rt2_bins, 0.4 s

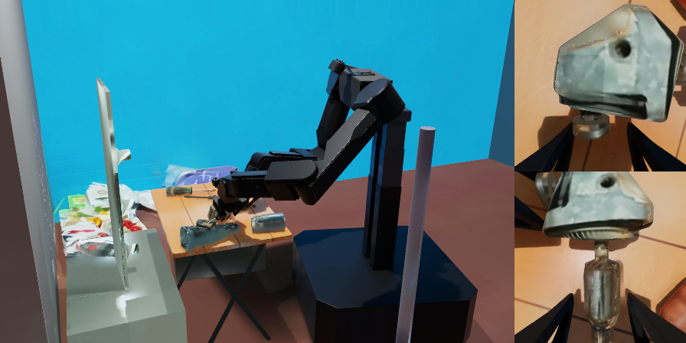R 428 -18 33, 42 22 -88, 46 -89 -1, 55. L 494 87 31, 7 -42 -90, -88 -45 14, 52. Camera 591 1778 817, -11 -93 -34, -99 12 0

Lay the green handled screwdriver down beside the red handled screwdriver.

0 152 92 149 127 153 110 137 127 138 170 128 128 128 119
